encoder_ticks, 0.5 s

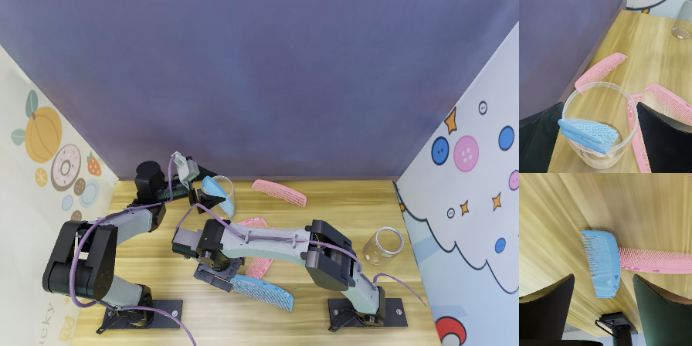R joints 76 122 102 -69 1 9, 91 59 72, 2 1 -100, 92 -39 2, 68. L joints -9 86 33 42 61 9, 322 112 163, 33 -94 -9, -94 -33 1, 85. Camera -143 2 951, 55 -1 -84, -1 -100 1
2912,3441,3210,1264,2063,2145,68,1948,3028,2427,2526,2746,2150,85

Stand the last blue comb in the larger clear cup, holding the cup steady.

2901,3494,3228,1285,2049,2128,68,1951,3029,2426,2526,2741,2150,73
